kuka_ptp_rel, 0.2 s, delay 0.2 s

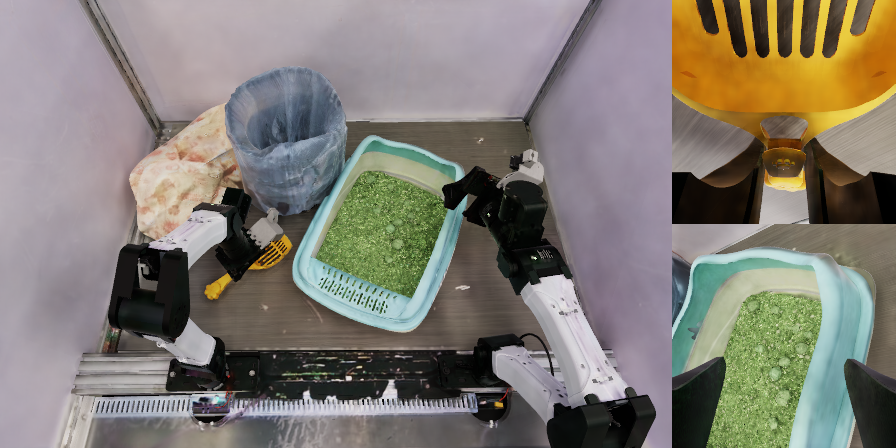R joints 7 52 45 -15 2 29, 320 -250 250, 93 9 -36, -9 -89 -44, 87. L joints -10 92 52 -48 2 40, 241 278 29, 5 -5 -100, -77 -64 -1, 26. Camera -154 28 978, 49 0 -87, -1 -100 0

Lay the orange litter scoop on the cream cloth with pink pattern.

L: PTP_REL {A1 0.17, A2 -0.27, A3 -0.12, A4 -0.01, A5 0.05, A6 0.21}
L: GRIP(0.0)
